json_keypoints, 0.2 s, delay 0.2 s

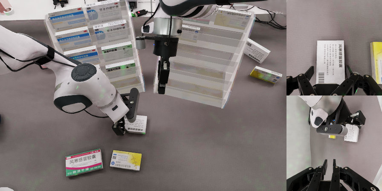R 349 -39 219, -65 9 -76, 76 -1 -65, 20. L 318 94 16, -3 -26 -97, -99 11 0, 89. Camera -23 2 799, 52 3 -86, 0 -100 -4
{"right": {"points": [426.7, -49.8, 309.5, 333.9, -39.0, 231.6, 364.4, -39.2, 205.6]}, "left": {"points": [321.3, 125.4, 131.5, 264.3, 100.3, 15.4, 372.2, 88.0, 15.9]}}

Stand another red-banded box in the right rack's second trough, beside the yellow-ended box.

{"right": {"points": [426.8, -49.9, 309.5, 333.9, -39.1, 231.7, 364.5, -39.3, 205.5]}, "left": {"points": [320.5, 127.3, 131.8, 263.4, 102.7, 15.7, 371.3, 90.4, 16.0]}}
